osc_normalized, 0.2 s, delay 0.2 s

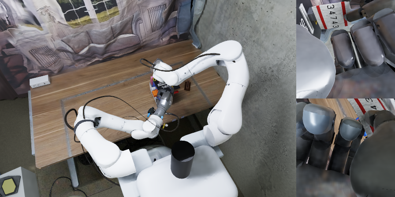R 523 -197 294, 0 -64 -77, -100 1 -1, 1, tips -41 -160 225, -41 -168 225, -8 -128 156, 13 -124 144, 20 -139 139. L 423 -144 265, 95 8 -29, 22 -85 48, 92, tips -70 123 226, -70 230 222, -16 144 139, 0 148 130, 17 150 126. Camera -195 170 1238, 52 -19 -83, -34 -94 0

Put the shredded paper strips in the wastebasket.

[-0.001, 0.000, -0.004, 0.000, 0.000, 0.000, 1.00, 0.000, 0.000, 0.000, 0.000, 0.000, 0.000, 0.000, 0.000, 0.000, 0.000, 0.000, 0.000, 0.000, 0.000, 0.000, 0.000, 0.000, 0.000, 0.000, 0.000, 0.000, -0.99, 0.000, 0.000, 0.000, 0.000, 0.000, 0.000, 0.000, 0.000, 0.000, 0.000, 0.000, 0.000, 0.000, 0.000, 0.000]
